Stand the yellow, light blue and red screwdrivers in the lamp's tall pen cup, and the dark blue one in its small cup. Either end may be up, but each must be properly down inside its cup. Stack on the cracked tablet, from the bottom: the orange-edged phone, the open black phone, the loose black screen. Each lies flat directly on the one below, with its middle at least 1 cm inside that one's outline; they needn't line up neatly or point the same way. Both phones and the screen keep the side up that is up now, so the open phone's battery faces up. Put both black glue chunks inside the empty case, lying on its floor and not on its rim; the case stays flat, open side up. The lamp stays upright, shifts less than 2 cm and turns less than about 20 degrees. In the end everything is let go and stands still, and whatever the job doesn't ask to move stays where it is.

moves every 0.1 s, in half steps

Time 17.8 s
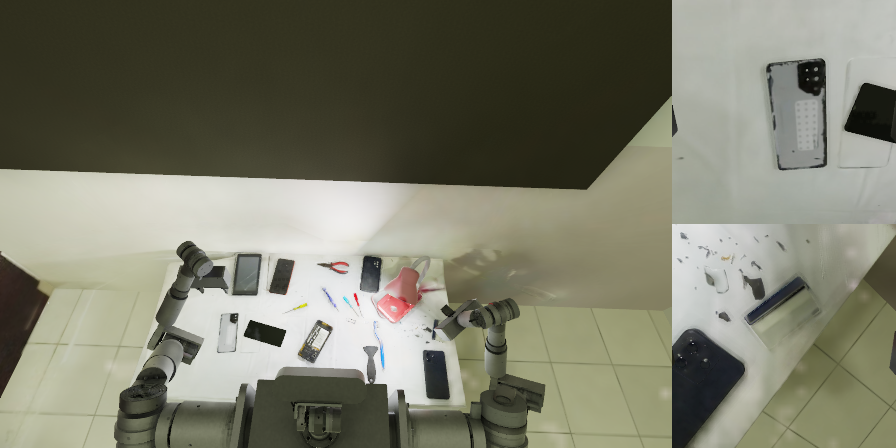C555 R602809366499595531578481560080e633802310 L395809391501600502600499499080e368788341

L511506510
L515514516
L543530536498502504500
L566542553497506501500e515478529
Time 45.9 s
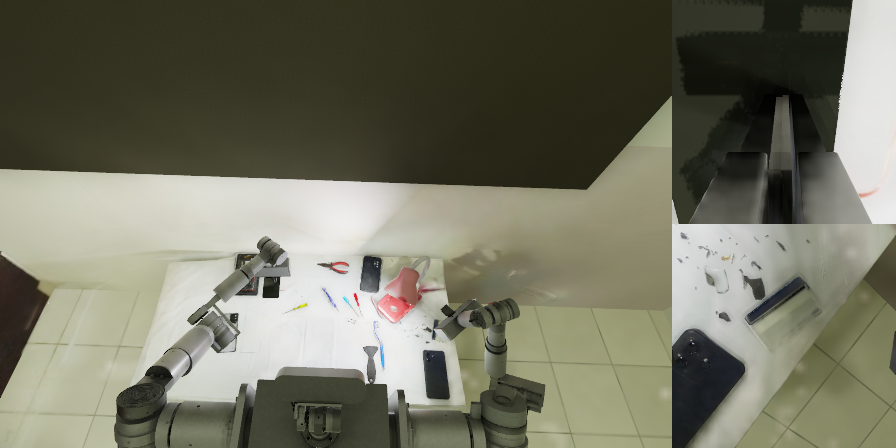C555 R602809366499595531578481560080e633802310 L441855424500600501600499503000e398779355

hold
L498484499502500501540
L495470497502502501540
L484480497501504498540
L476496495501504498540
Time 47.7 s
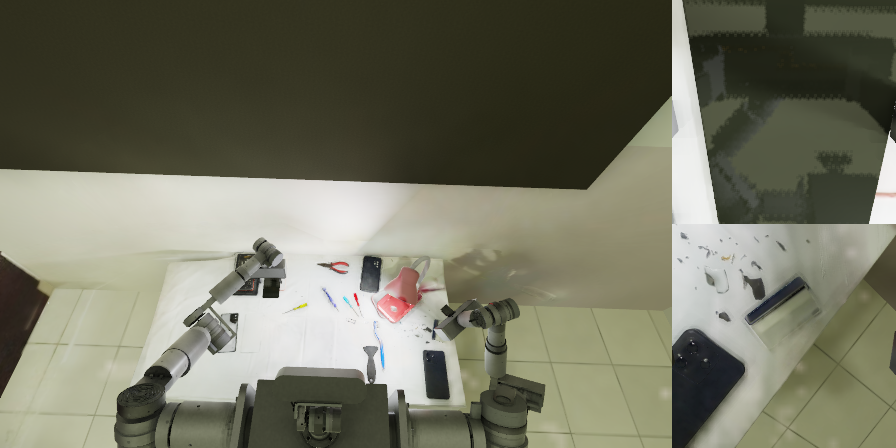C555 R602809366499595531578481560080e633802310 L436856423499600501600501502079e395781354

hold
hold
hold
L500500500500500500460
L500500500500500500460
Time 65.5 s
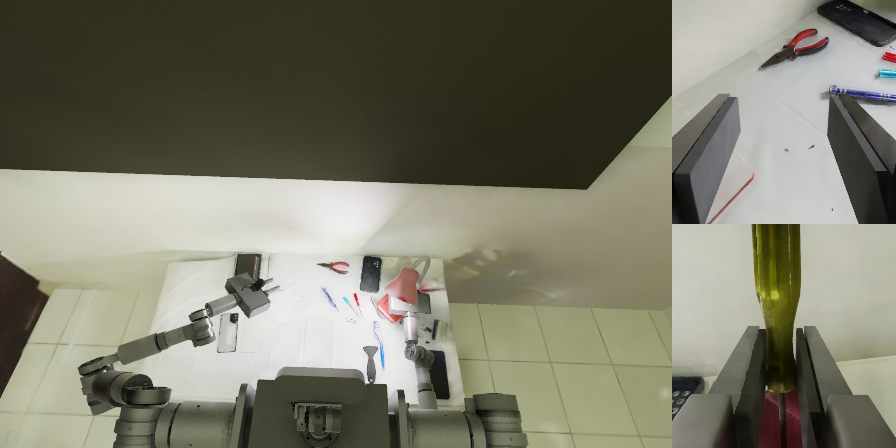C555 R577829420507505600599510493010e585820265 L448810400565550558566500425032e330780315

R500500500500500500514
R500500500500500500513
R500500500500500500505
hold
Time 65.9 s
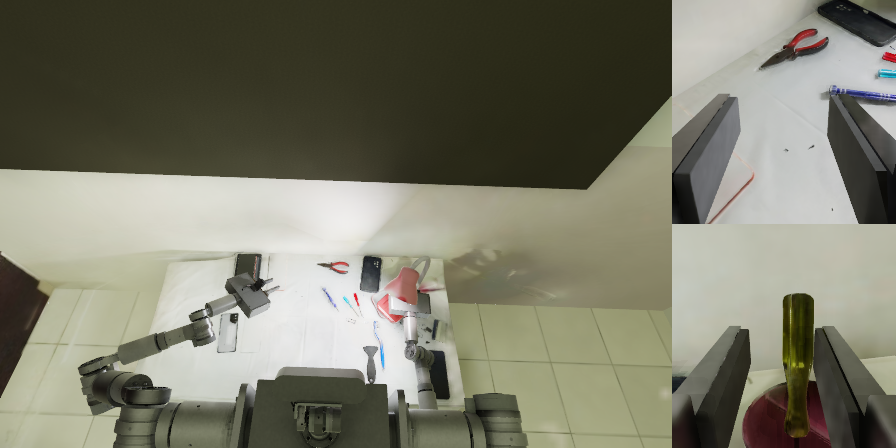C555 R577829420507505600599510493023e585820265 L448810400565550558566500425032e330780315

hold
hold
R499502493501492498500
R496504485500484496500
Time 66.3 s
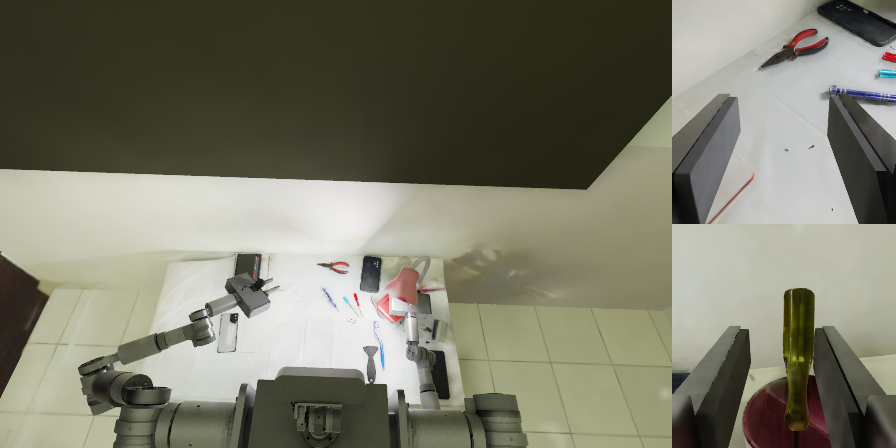C555 R577830420504505600599510496023e592820264 L448810400565550558566500425032e330780315

R501506454499470488500
R503506427498458486500
R497518402488462474500
R485524389479472466500
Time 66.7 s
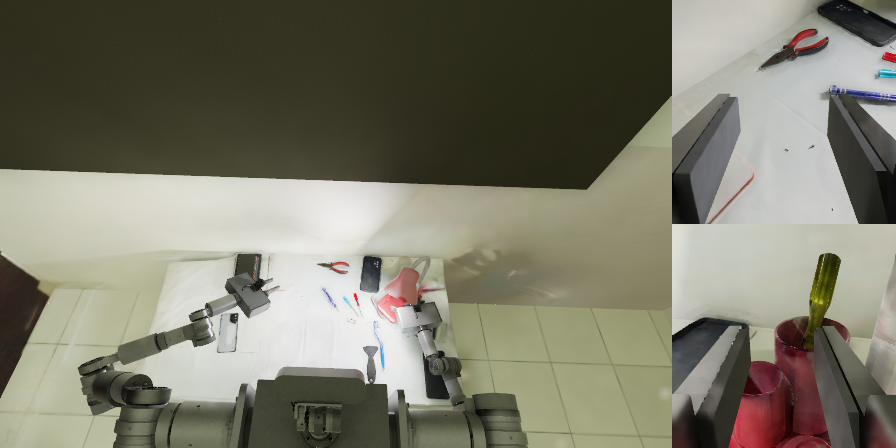C555 R575832404479513597598498522023e615816255 L448810400565550558566500425032e330780315

R449532397465486462500
R423542409457496456500
R398528439451502464500
R385518466447500467500
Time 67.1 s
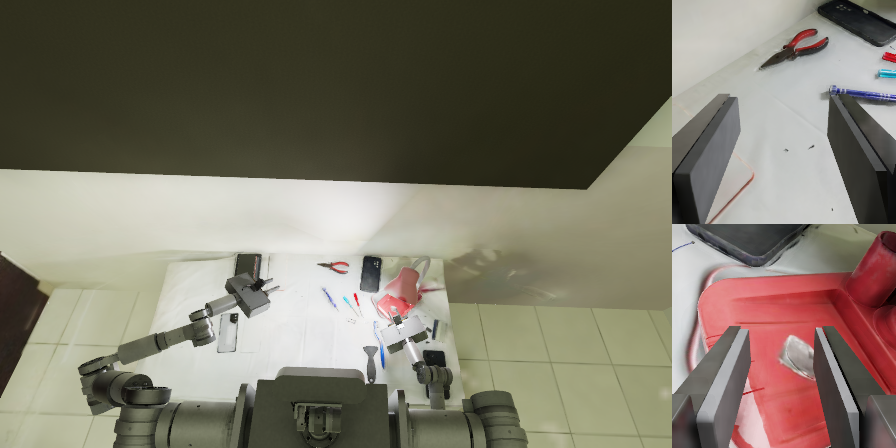C555 R558843386484553583590474534023e583815245 L448810400565550558566500425032e330780315

R371496502448500474500
R364490522447498475500
R359474542446494479500e379464693
R359468551444494483500e446466733
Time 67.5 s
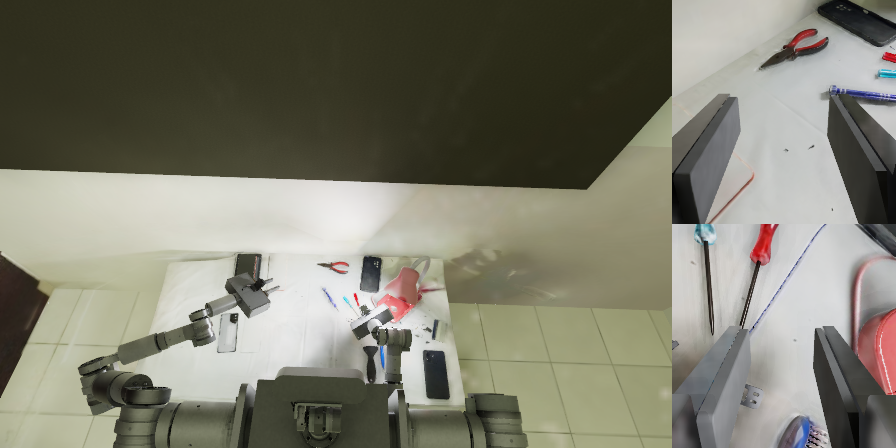C555 R532845387497586551585475547023e549808275 L448810400565550558566500425032e330780315

R396450575448490489500
R421440589450486499500
R457480564471492502500e522444652
R490524535493498501500e536492559
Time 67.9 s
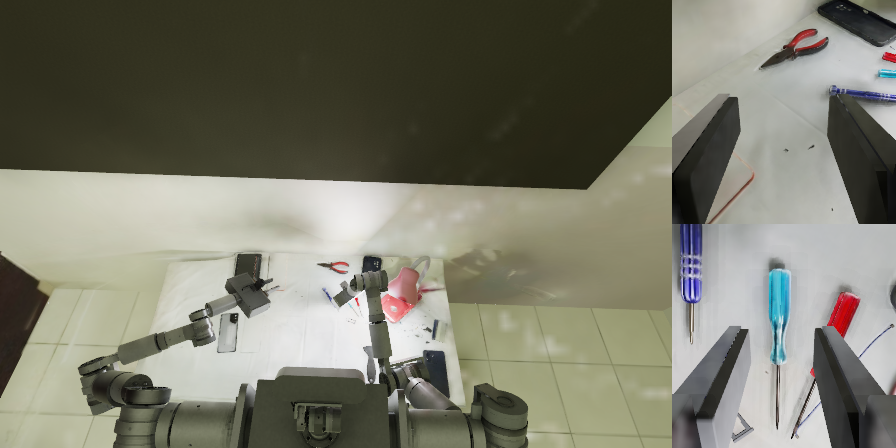C555 R518841399495597524581490558023e548798313 L448810400565550558566500425032e330780315

R508542506
R507528499
R504512497e523508508
R501504498e520506509
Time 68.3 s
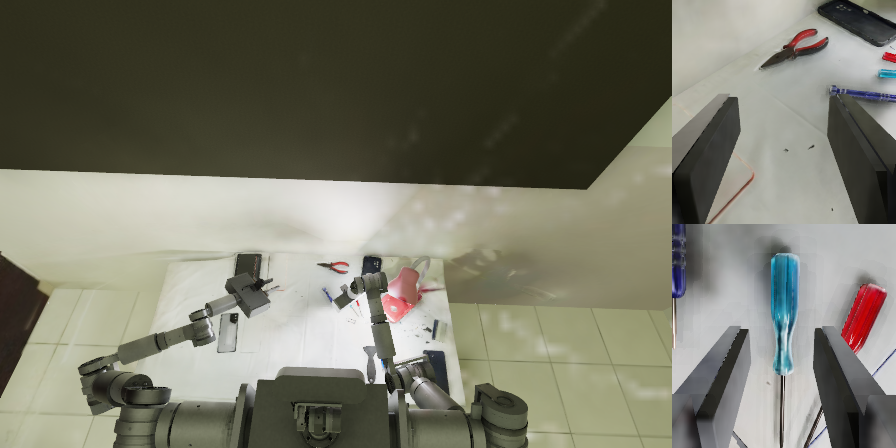C555 R518846399495597523581490558023e553800313 L448810400565550558566500425032e330780315

R508504502
hold
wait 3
R503512499
R504524497500502500500
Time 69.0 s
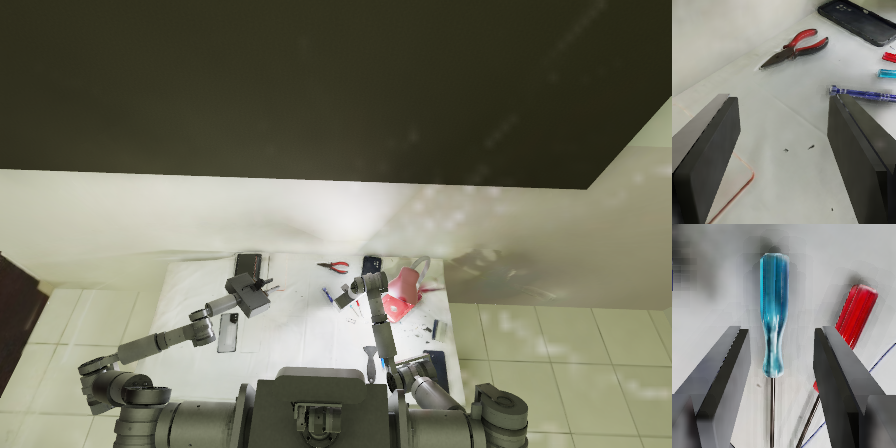C555 R519847399495597524581490558023e554801314 L448810400565550558566500425032e330780315

R504526495e531512505
R505524494e539514511
R513516500
R505504503
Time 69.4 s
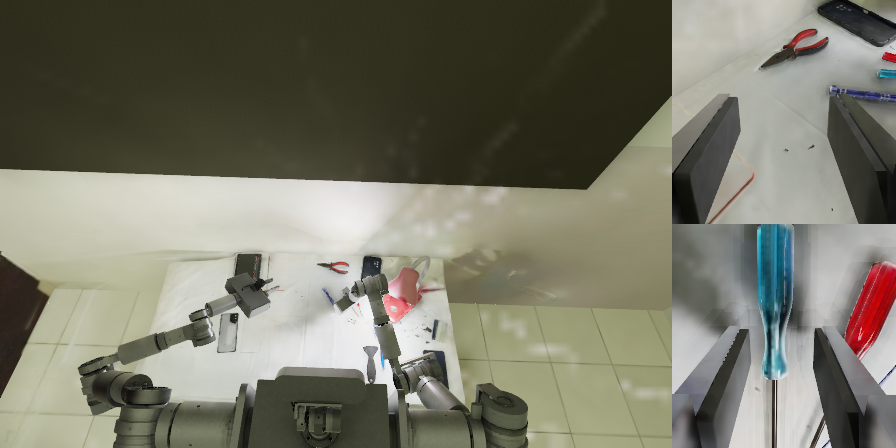C555 R520851398496597523581490558023e559803314 L448810400565550558566500425032e330780315

hold
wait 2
R496504498
R495512496
R498516495
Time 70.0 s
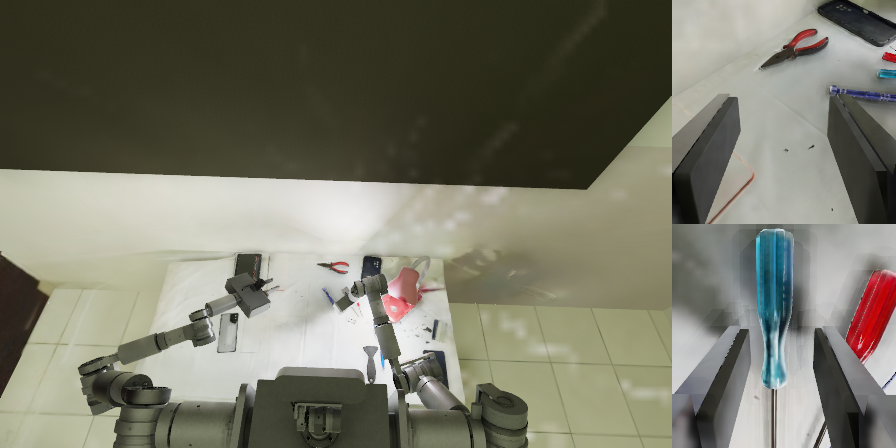C555 R520852399496597524581490557023e560803315 L448810400565550558566500425032e330780315

R502516496e528506511
R501512498e534506518
R511508505
R505504503
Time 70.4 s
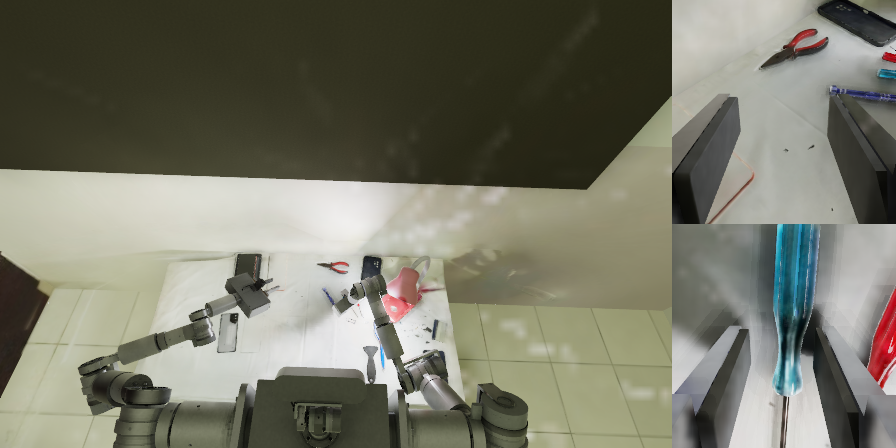C555 R519854398495597523581491558023e563804316 L448810400565550558566500425032e330780315

R503504499
R501504498e515500509
Re515500511
R505502503
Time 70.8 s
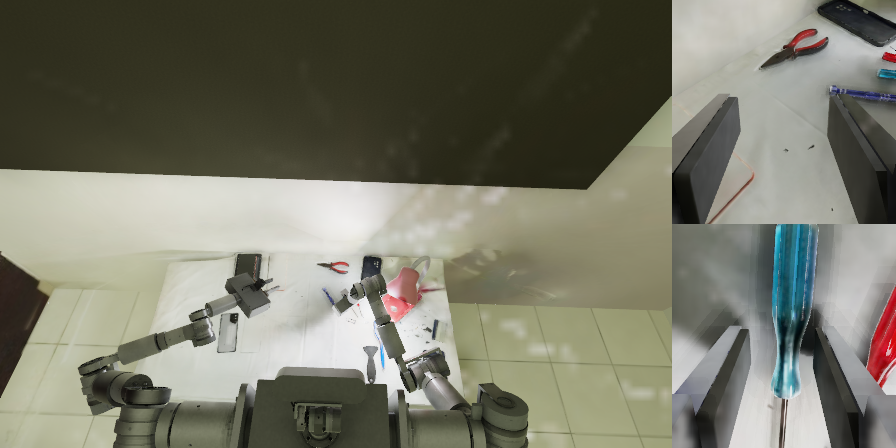C555 R519854398495597523581490558023e565804317 L448810400565550558566500425032e330780315

hold
hold
R502502501500500500478
R502500501500500500478
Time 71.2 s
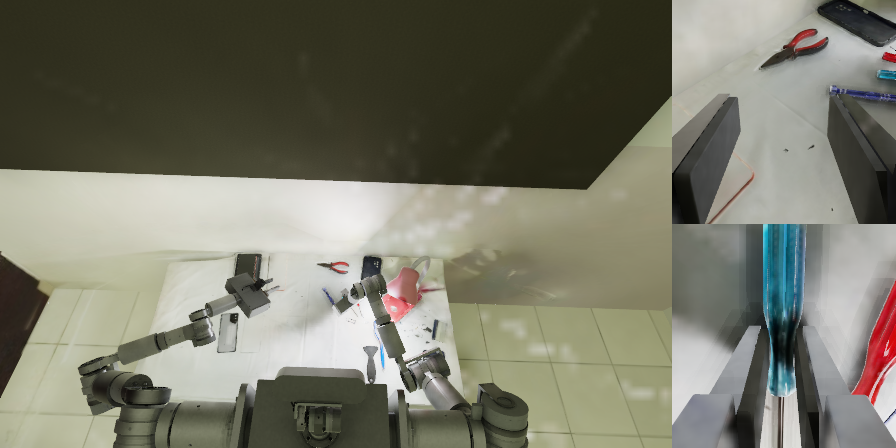C555 R519854398495597523581490558009e565804317 L448810400565550558566500425032e330780315

R503500499498500499492
R500500500500500500492e507498508
R500500500500500500492
hold
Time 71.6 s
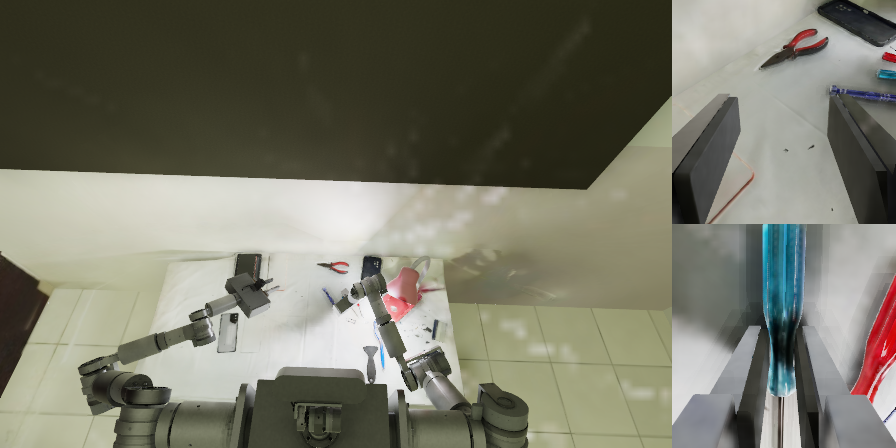C555 R519854398495597524581490558009e566804318 L448810400565550558566500425032e330780315

hold
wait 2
R500484500
R500466500
R516454479510510507492
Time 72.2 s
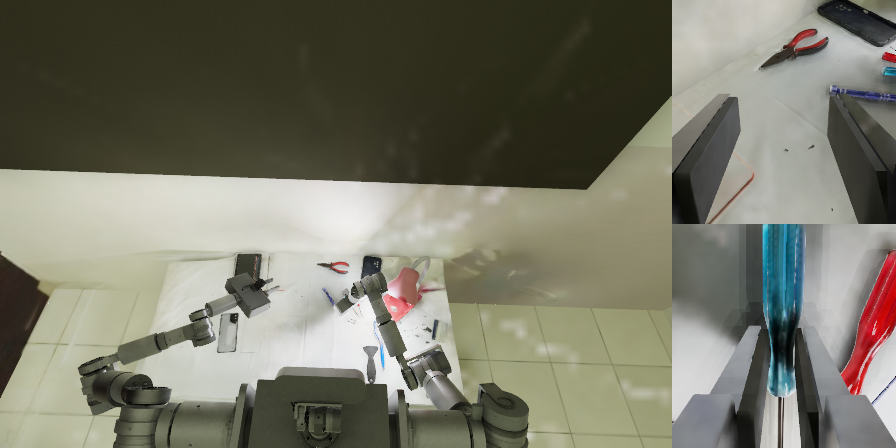C555 R520850397495597524582490557009e568805317 L448810400565550558566500425032e330780315

R533450458519520511492
R552476432522528515492e567562412
R560490424525530518492e578564389
R571500423527526517492
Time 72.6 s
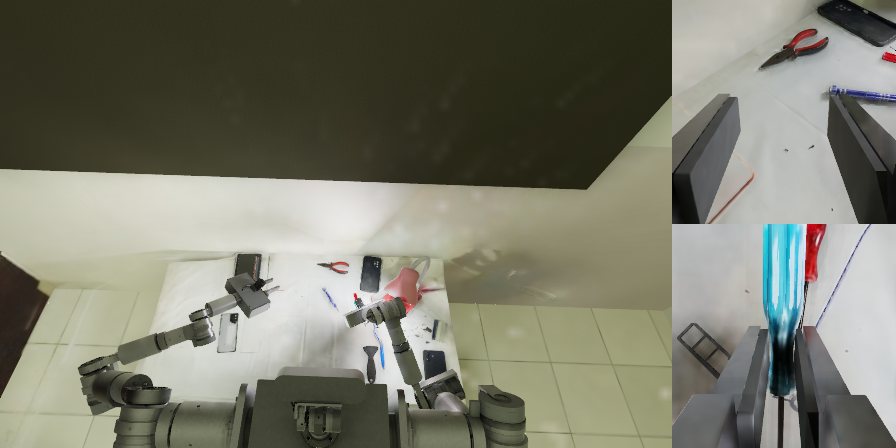C555 R530843385490590543592492537009e579815298 L448810400565550558566500425032e330780315

R571500423527526517492
R580498432529520518492
R586494443531512519492
R598494460533502520492
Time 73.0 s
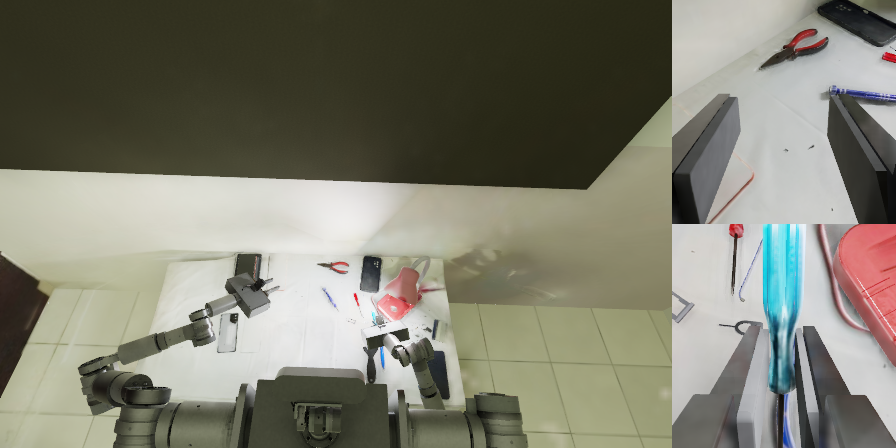C555 R545840375483574565597501525009e599820269 L448810400565550558566500425032e330780315

R604492471534496518492
R611494484533490513492
R606494494534484512492
R611494503534480507492
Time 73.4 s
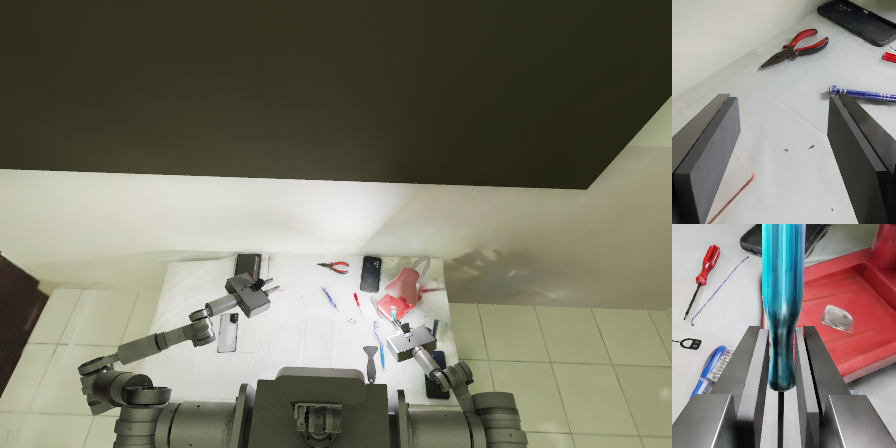C555 R563834374466549580593506535009e635807249 L448810400565550558566500425032e330780315

R611494508534478507492
R609494511534478507492
R610492514534478507492
R588494515527484504492
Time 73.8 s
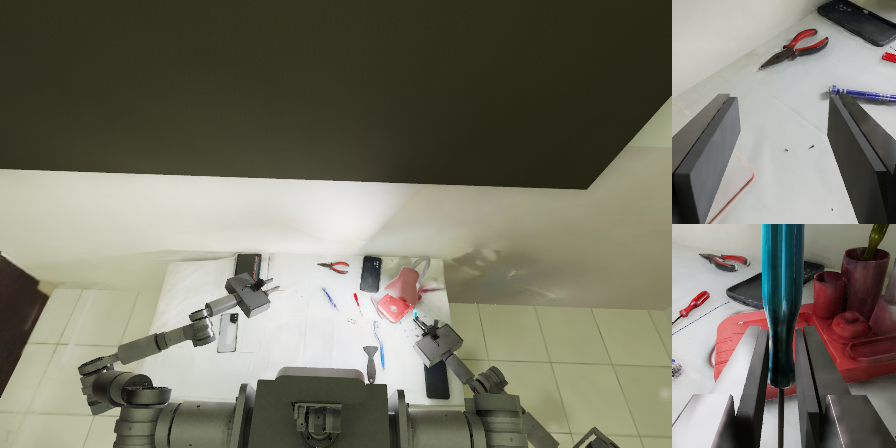C555 R583831376450524583586504550009e667784254 L449810400565550558566500425032e330780315

R568496516519490498492
R532498511509494500492
R511498505
hold
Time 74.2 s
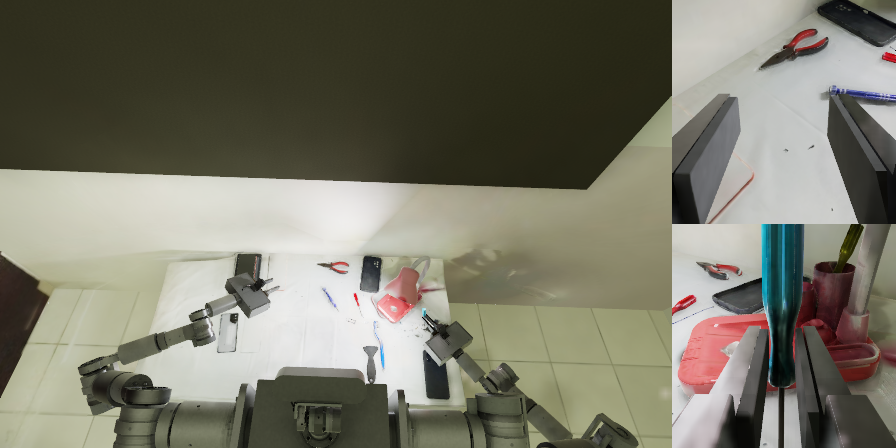C555 R588830377447519583584501554009e673777260 L449810400565550558566500425032e330780315

hold
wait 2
R496490514505500503492
R492482527508500506492
R481462560519500511492
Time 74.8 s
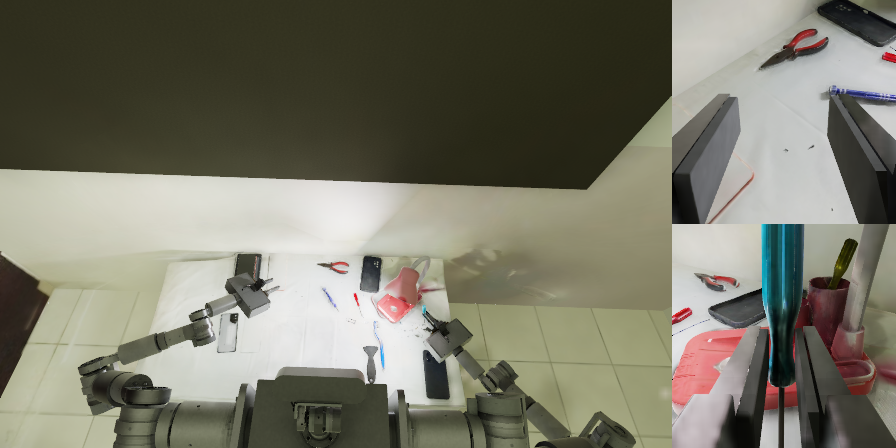C555 R588827382447513584584500554009e672780262 L449810400565550558566500425032e330780315

R470444588529500514492
R460450596528502511492
R452462593524504505492
R449474585520506500492
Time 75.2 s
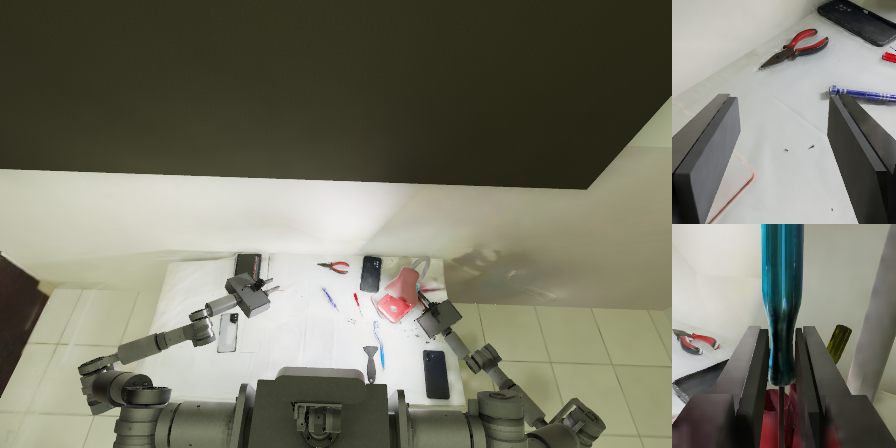C555 R580819400448495585585494552009e662792273 L449810400565550558566500425032e330780315

R451478581516508499492
R463486573509512495492
R477494569503518493492
R489506548499524497492
